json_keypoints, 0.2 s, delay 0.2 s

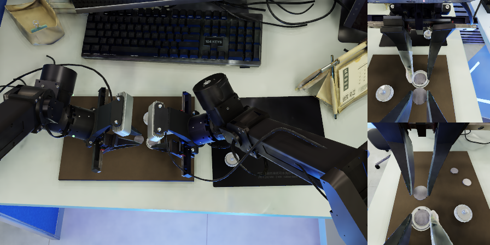R 310 76 76, -2 83 -56, 100 1 -1, 24. L 308 122 93, 0 -81 -59, -100 -2 3, 18. Camera 23 -9 861, 38 4 -92, 3 -100 -3
{"right": {"points": [311.9, -23.6, 143.4, 288.2, 75.5, 76.3, 331.8, 76.0, 75.8]}, "left": {"points": [308.4, 219.0, 163.6, 288.8, 121.7, 93.6, 327.3, 122.3, 92.6]}}

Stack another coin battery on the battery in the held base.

{"right": {"points": [311.7, -23.4, 143.7, 293.4, 75.7, 76.4, 326.6, 76.0, 76.1]}, "left": {"points": [309.3, 217.6, 166.2, 293.1, 118.3, 99.0, 324.4, 118.5, 98.4]}}
